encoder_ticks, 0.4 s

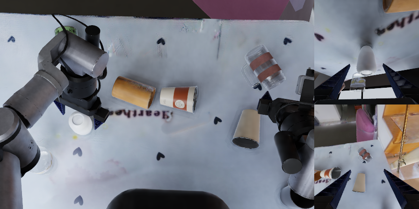R joints -35 -94 45 -137 -28 59 -3, 421 -333 240, 74 -10 -67, -14 -99 0, 102. L joints -71 33 -63 -47 76 95 83, 388 219 83, -28 12 -95, -39 -92 0, 103. Camera 118 -13 1130, 29 1 -96, 3 -100 0
1655,981,2562,493,1732,2722,2014,102,1236,2424,1331,1508,2911,3129,2995,103

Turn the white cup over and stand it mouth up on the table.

1655,981,2562,493,1732,2722,2014,103,1259,2371,1319,1608,2896,3070,3037,99
